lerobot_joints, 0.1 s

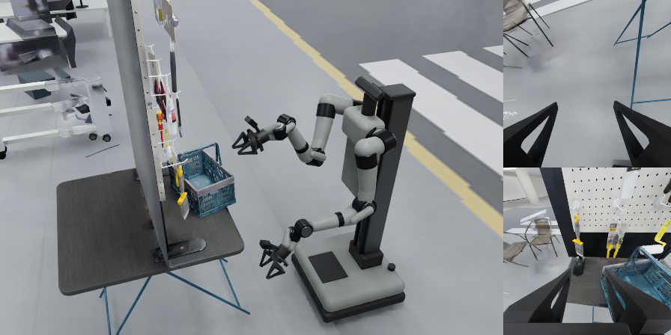R joints -12 -32 -24 -121 -18 74 9, 635 33 359, 95 16 -26, 15 -99 -5, 55. L joints 6 14 0 -97 -1 40 1, 591 280 -106, 74 14 -66, -1 -97 -22, 90. Torso joints 504. Base. Camera 1038 1502 1311, -25 -79 -56, -95 30 0
{"right_j1.pos": -12.5, "right_j2.pos": -32.4, "right_j3.pos": -24.4, "right_j4.pos": -121.0, "right_j5.pos": -18.3, "right_j6.pos": 74.3, "right_j7.pos": 9.2, "right_grip.pos": 61, "left_j1.pos": 5.6, "left_j2.pos": 14.2, "left_j3.pos": -0.3, "left_j4.pos": -97.1, "left_j5.pos": -0.8, "left_j6.pos": 39.7, "left_j7.pos": 0.6, "left_grip.pos": 100, "t1.pos": 504.4, "forward.pos": 0.0, "left.pos": 0.0, "turn_left.pos": 0.0}

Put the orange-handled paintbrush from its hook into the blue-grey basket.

{"right_j1.pos": -12.5, "right_j2.pos": -32.4, "right_j3.pos": -24.4, "right_j4.pos": -121.0, "right_j5.pos": -18.3, "right_j6.pos": 74.3, "right_j7.pos": 9.2, "right_grip.pos": 60, "left_j1.pos": 5.6, "left_j2.pos": 14.2, "left_j3.pos": -0.3, "left_j4.pos": -97.1, "left_j5.pos": -0.8, "left_j6.pos": 39.7, "left_j7.pos": 0.6, "left_grip.pos": 99, "t1.pos": 504.4, "forward.pos": 8.3, "left.pos": 4.9, "turn_left.pos": 0.0}
